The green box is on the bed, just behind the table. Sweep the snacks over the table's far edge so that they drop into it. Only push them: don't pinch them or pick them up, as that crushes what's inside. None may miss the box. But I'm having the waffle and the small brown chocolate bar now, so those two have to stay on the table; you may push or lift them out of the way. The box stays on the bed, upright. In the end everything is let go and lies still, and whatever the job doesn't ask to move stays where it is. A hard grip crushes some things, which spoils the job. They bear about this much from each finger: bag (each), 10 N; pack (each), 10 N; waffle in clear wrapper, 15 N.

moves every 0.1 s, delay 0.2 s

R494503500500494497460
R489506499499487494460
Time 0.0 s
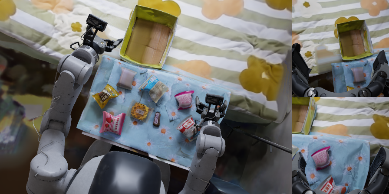C586 R571804274515559579598499482121e541797153 L460765338537557573589501454121e404780242

R486511497498484492460
R486512497499484491460
R485512497499484492460
R485512497498484492460
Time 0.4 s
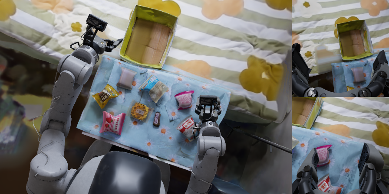C586 R566805274505558581600490500070e546796150 L460765338537557573589501454121e404780242

R486512498498484491460
R486512498498483491467
R486512497498483492484
R486510498499484492500
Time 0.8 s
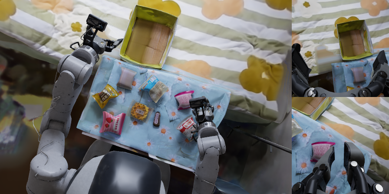C586 R559809273493559580595479524009e552793146 L460765338537557573589501454121e404780242

R486509499499484491500
R487509499499483491500
R487509499499483491500
R488510499499484491500
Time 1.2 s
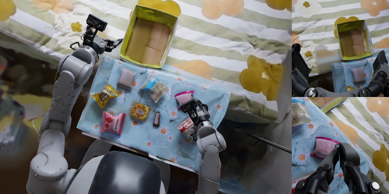C586 R552814272481562576583469547000e559791146 L460765338537557573589501454121e404780242

R486509499499484492500
R487509499499484491500
R487509500500484491500e529484511
R486509500499483492500e533481513
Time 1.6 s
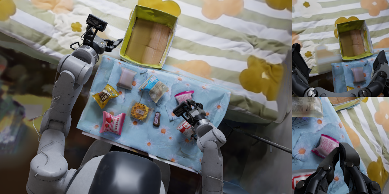C586 R546818271471566569565460565000e566788148 L460765338537557573589501454121e404780242

R489510498499483490500
R489508499500483490500
R487509499499483491500e521485519
R487509500499484491500e523482522
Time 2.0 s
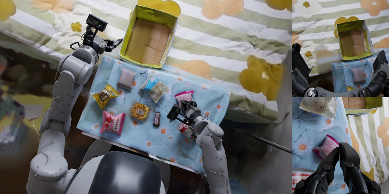C586 R539821271463571561542454578000e576782154 L460765338537557573589501454121e404780242

R490509500499484490500
R488508500499483491500
R487507501500483492500
R485507501500484492500e513485525
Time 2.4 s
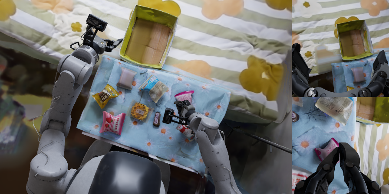C586 R533826269459577550516452586000e582777161 L460765338537557573589501454121e404780242

R485508500499484492500e514483527
R489508500499483491500
R495504502500491494500
R492503502500492496500
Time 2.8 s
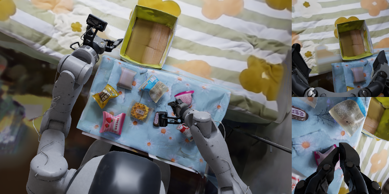C586 R526830268457582538489453588000e586773170 L460765338537557573589501454121e404780242

R491505500500489495500e508485520
R491504501500490495500e508482522
R499502502500495496500
R498501502500495497500
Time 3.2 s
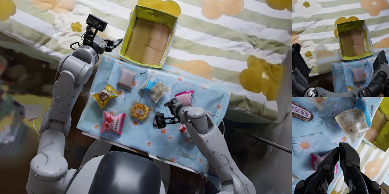C586 R522832268458585532473455585000e587770177 L460765338537557573589501454121e404780242

R496502500500494497500
R494502500500493497500e504486516
R494503501500493497500e505483518
R497502502500493496500
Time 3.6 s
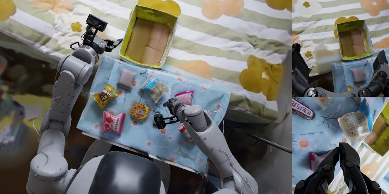C586 R521833268459587528464456583000e588767182 L460765338537557573589501454121e404780242

R499501502500496497500
R498500501
Re503493504
Re503492504
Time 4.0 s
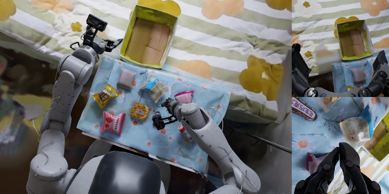C586 R519834268461588525457458580000e589763187 L460765338537557573589501454121e404780242

R503499502
R503499502
hold
hold
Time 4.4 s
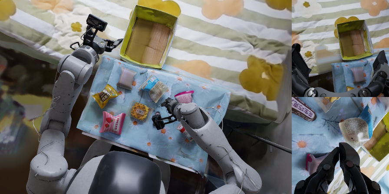C586 R519834268461588525457458580000e589762188 L460765338537557573589501454121e404780242

hold
hold
hold
hold
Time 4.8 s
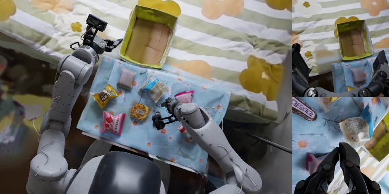C586 R519834268461589525457458580000e589762188 L460765338537557573589501454121e404780242

hold
R500513499
R500527499
R500536496
R498536495e494502509
R498536497498500499500e493502512
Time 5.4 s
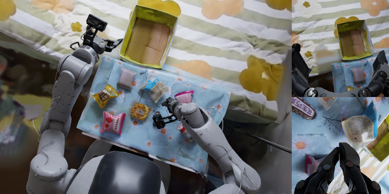C586 R520840269461588526457457580000e588763189 L460765338537557573589501454121e404780242

R499534499
R491522512
R483513520
R475504526500506501500
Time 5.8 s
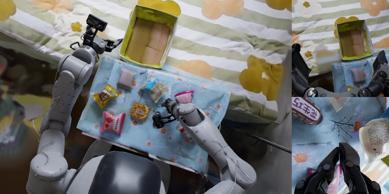C586 R520854269462589525457459580000e585765192 L460765338537557573589501454121e404780242

R473500526500512500500
R470500523500514501500e476512515
R470500523500515502500e475511516
R475500524500516500500
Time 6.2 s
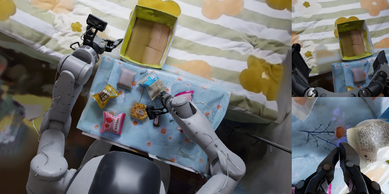C586 R513856279466589529467459585000e576770199 L460765338537557573589501454121e404780242

R475499525500517501500
R474500522500517502500
R477501521500517501500
R479501518499518501500
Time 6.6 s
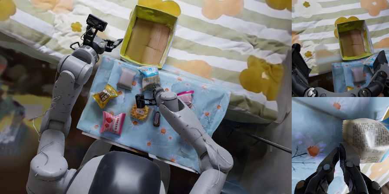C586 R505855290474589538489459590000e566774204 L460765338537557573589501454121e404780242

R480500517499518502500
R482500517500518502500
R484501516500518501500
R485501515500518501500
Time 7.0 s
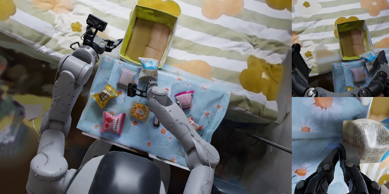C586 R500855299485589543514459590000e553778208 L460765338537557573589501454121e404780242

R485500515500517502500
R488500515500516502500
R491500516500515501500
R499499522505507502500
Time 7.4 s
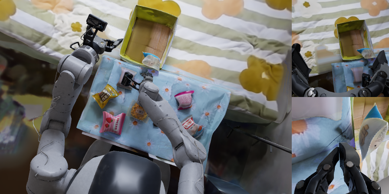C586 R496856306496588547538458583000e541779212 L460765338537557573589501454121e404780242

R505497529510500502500
R515500530513498502500
R514500530515498503500
R513495524514498502500
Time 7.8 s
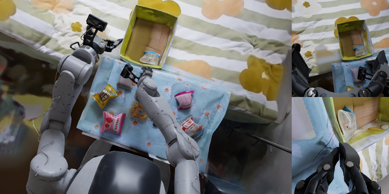C586 R497855316497583555546452575000e534777215 L460765338537557573589501454121e404780242

R512491519512499501500
R502474502506499501500
R494459486
R488453481
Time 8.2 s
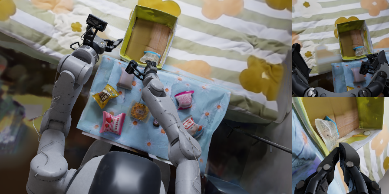C586 R502851325494572569546440566000e537777214 L460765338537557573589501454121e404780242

R488455480
R492474488
R495492496
R499502498
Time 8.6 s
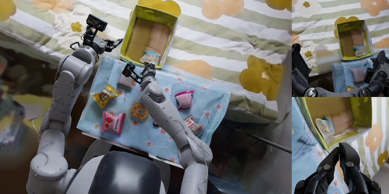C586 R498834319494571570546440565000e547778210 L460765338537557573589501454121e404780242

R499502498
R499501498
R499501498
hold
hold
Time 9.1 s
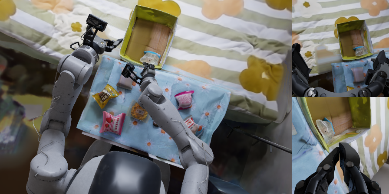C586 R498834318493571570546440565000e549779209 L460765338537557573589501454121e404780242

hold
R509500493500493498500
R518501487499486497500
R529502484498483495500
R532499485498482495500
R531498485499482495500
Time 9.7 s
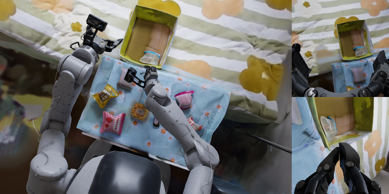C586 R501834314485573567535440572000e556778207 L460765338537557573589501454121e404780242

R532498485499482494500
R531499485499482494500
R532498486499482494500
R532498485498482494500
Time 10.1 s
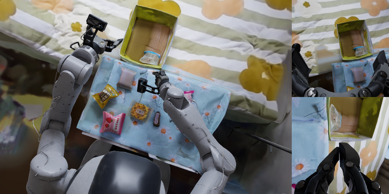C586 R511835307472576559509441580000e570772203 L460765338537557573589501454121e404780242

R532498485498482495500
R531498485499482495500
R533500485499482494500
R533500485498482494500
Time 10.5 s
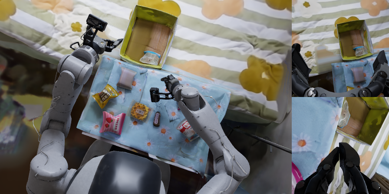C586 R520835299461579547483444581000e580764200 L460765338537557573589501454121e404780242

R533499486498483494500
R533499486499483494500
R532499486499482494500
R532499486498482494500
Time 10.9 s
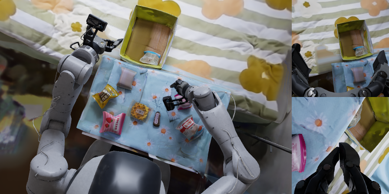C586 R531835291456583533458448574000e586755200 L460765338537557573589501454121e404780242

R531498486498482494500
R531498486499482494500
R531499486499482495500
R531499485498482495500
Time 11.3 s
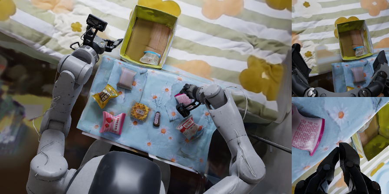C586 R542835283454587518435453560000e588747202 L460765338537557573589501454121e404780242

R530499485498482494500
R526499488499483495500
R522499490499486496500
R519499491499489496500
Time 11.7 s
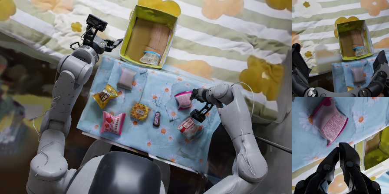C586 R553836276457590504418459541000e589743203 L460765338537557573589501454121e404780242

R511498496499494497500
R508499498500495498500
R508499497500494498500
R510499496499494498500
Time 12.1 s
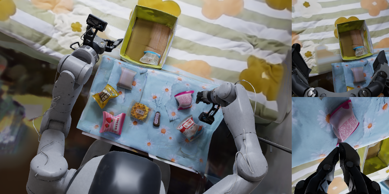C586 R559836272461592496412463530000e588741205 L460765338537557573589501454121e404780242

R508498497500495499500
R508499498500496498500
R508499497500496498500
R508499497500495499500
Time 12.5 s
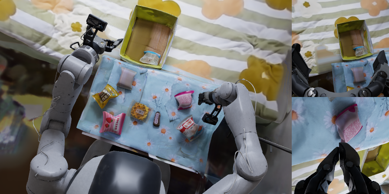C586 R562836270462592493409465524000e588740205 L460765338537557573589501454121e404780242

R507499498500496499500
R505499500
R502498501
R501498501
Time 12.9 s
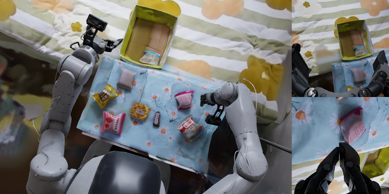C586 R564836269464593491408466519000e588740205 L460765338537557573589501454121e404780242

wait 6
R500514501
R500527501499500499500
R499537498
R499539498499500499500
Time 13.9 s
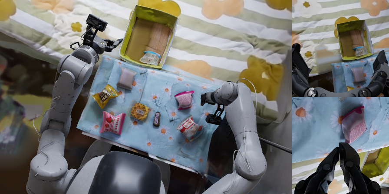C586 R565838270465593491407467518000e587741207 L460765338537557573589501454121e404780242

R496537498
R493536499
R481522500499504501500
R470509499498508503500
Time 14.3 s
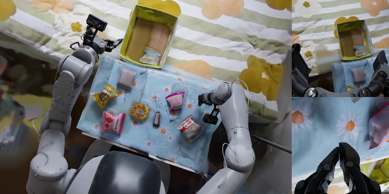C586 R564852270466594490407468518000e581749210 L460765338537557573589501454121e404780242

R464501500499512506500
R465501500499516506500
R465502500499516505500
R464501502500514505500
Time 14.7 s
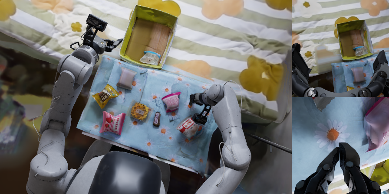C586 R553856271461592494412464532000e579752210 L460765338537557573589501454121e404780242

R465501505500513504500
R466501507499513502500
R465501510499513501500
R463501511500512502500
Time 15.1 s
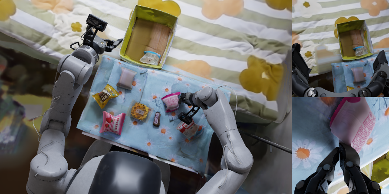C586 R539856274456590503423461550000e581754208 L460765338537557573589501454121e404780242

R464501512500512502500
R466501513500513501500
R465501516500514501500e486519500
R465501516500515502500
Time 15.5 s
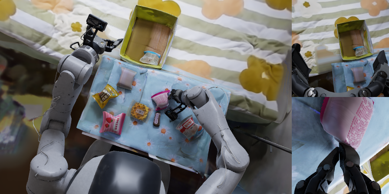C586 R527856280457590512434460563000e578758208 L460765338537557573589501454121e404780242

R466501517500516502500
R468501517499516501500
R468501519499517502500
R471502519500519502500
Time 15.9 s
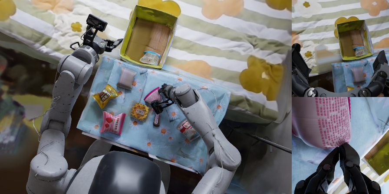C586 R515856288461590522450460577000e571766208 L460765338537557573589501454121e404780242

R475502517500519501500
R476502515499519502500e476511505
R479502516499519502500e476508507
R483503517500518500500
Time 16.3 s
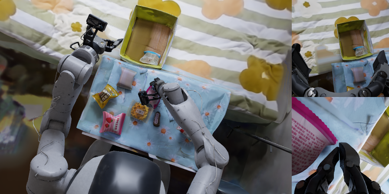C586 R505855297468589532473459587000e561773209 L460765338537557573589501454121e404780242

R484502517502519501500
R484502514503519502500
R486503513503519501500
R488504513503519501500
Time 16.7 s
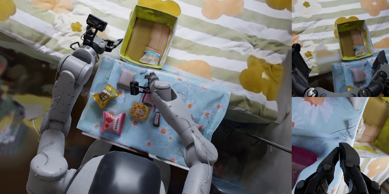C586 R500855305478588543498456590000e551776211 L460765338537557573589501454121e404780242

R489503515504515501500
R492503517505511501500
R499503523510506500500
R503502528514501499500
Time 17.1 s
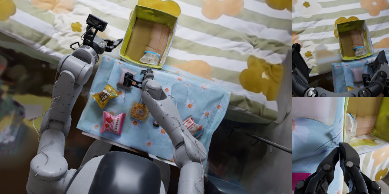C586 R496855313489584553519450584000e541778212 L460765338537557573589501454121e404780242

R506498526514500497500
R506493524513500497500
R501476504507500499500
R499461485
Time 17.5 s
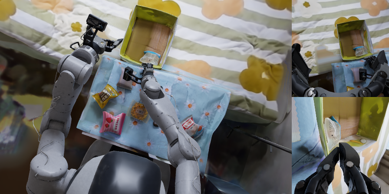C586 R497854324491572569521434572000e537778213 L460765338537557573589501454121e404780242

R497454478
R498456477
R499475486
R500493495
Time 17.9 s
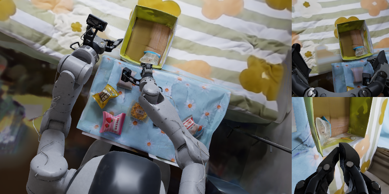C586 R496838319492569572520431569000e545779210 L460765338537557573589501454121e404780242

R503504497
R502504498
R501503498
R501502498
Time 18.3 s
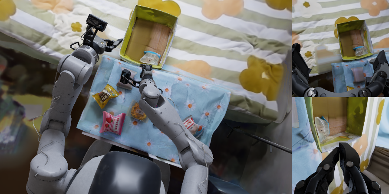C586 R495833317492569572520430569000e548780208 L460765338537557573589501454121e404780242

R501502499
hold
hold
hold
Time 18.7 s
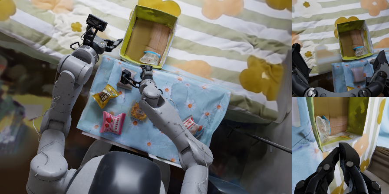C586 R496834317492569572520431569000e549780207 L460765338537557573589501454121e404780242

R505500489498494499500
R509500477496489498500
R515500472496487498500
R515501471496486498500
R516501470496486498500
R516499471496486498500
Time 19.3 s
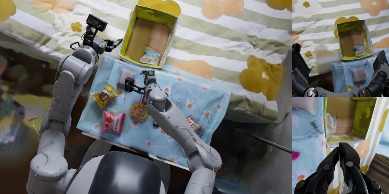C586 R498834308482573565508435575000e558779203 L460765338537557573589501454121e404780242

R517498472496486497500
R517498472496486497500
R516498472496486497500
R517498472496486497500
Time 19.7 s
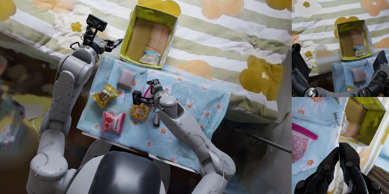C586 R503835295471578555490440580000e571776198 L460765338537557573589501454121e404780242

R517498472496486498500
R517498473496486497500
R517499473496486497500e524472497
R516498472496486497500e523470499
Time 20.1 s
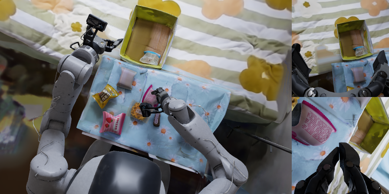C586 R508835282463583542471446579000e581769193 L460765338537557573589501454121e404780242

R518498475496488497500
R514498480497490497500
R511499484498491498500
R506498491499495499500e507483503
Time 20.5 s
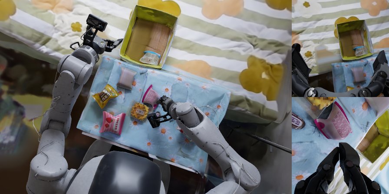C586 R513835271458586529455453576000e588760192 L460765338537557573589501454121e404780242

R506498493499496499500e506483504
R506498493499495499500
R506499493500496499500
R504499494500496499500
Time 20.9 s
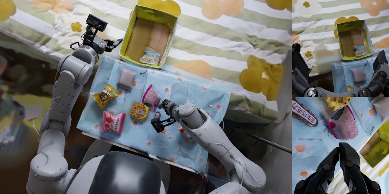C586 R516835266457587523448455573000e591754192 L460765338537557573589501454121e404780242

R503498494499496499500e504487504
R504498495499497499500e504485505
R504498495500497499500
R503499495500497499500
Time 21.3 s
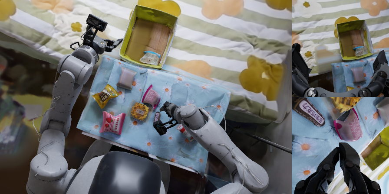C586 R517835262456588519444457571000e592751192 L460765338537557573589501454121e404780242

R502499498
hold
hold
hold
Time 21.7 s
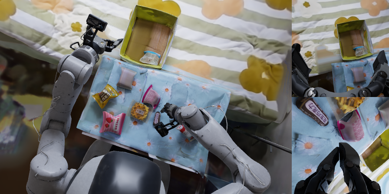C586 R518835261456588518442458570000e593749193 L460765338537557573589501454121e404780242

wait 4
R499514498
R498527497
R497537494498500500500
R496538494
R494537497
